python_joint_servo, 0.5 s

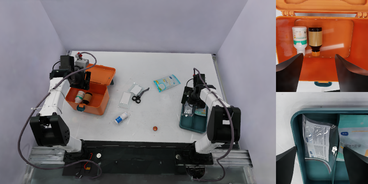R joints -2 91 56 -37 4 12, 305 -324 47, 32 -9 -94, -26 -96 1, 80. L joints 5 86 78 -51 9 14, 347 318 178, 52 -10 -85, -19 -98 0, 56. Camera -165 0 978, 51 1 -86, 2 -100 0
right.servo_j([-0.032, 1.591, 0.984, -0.641, 0.077, 0.213])
right.gripper.move(0.080)
left.servo_j([0.093, 1.504, 1.358, -0.891, 0.156, 0.241])
left.gripper.move(0.056)

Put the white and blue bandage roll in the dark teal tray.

right.servo_j([0.167, 1.557, 1.102, -0.853, 0.136, 0.489])
right.gripper.move(0.060)
